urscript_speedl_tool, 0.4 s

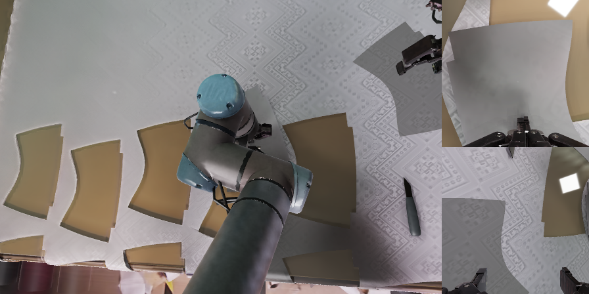R 271 679 291, -40 91 -5, -91 -41 -12, 87. L -88 789 189, 5 100 0, -100 5 3, 0. Camera 806, -20 96 20, 98 21 0

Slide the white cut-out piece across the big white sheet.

speedl(in_tool([0.000, 0.000, 0.000, 0.00, 0.00, 0.00]), a=5) # right
rq_move(1) # right
speedl(in_tool([0.002, 0.021, 0.000, 0.00, 0.00, 0.00]), a=5) # left
rq_move(255) # left
